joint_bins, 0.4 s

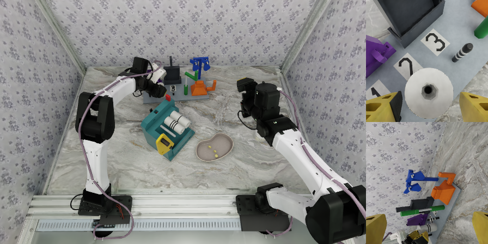R joints 14 65 47 -8 5 78, 371 -230 244, 89 12 -44, -39 -30 -87, 80. L joints -16 128 99 -26 17 20, 532 122 82, 46 -41 -79, -64 -77 2, 53. Camera -112 -3 855, 50 1 -86, 0 -100 -1

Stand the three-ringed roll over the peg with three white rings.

128 128 128 128 128 128 220 116 107 138 114 113 131 147
